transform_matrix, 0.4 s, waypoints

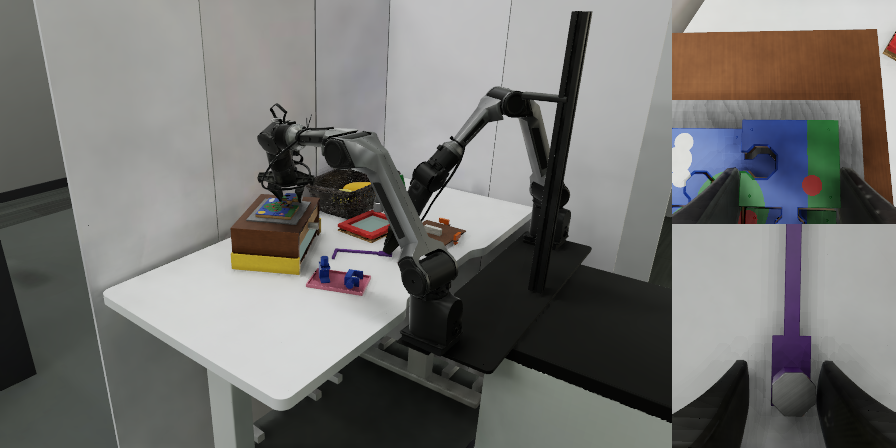R 285 13 29, 37 21 -91, 51 -86 0, 34. L 514 134 146, 24 -47 -85, -88 -47 1, 45. Camera -441 1112 636, 59 -71 -38, -77 -64 1
right matrix: 0.781 0.505 0.366 0.285 0.458 -0.863 0.214 0.013 0.424 0.001 -0.906 0.029; gripper: 0.034
left matrix: 0.406 -0.881 0.245 0.514 -0.742 -0.474 -0.474 0.134 0.534 0.011 -0.846 0.146; gripper: 0.045

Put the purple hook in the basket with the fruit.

right matrix: 0.790 0.496 0.359 0.285 0.452 -0.868 0.205 0.009 0.414 0.001 -0.910 0.025
left matrix: 0.416 -0.873 0.255 0.514 -0.735 -0.488 -0.471 0.134 0.535 0.008 -0.845 0.145; gripper: 0.034
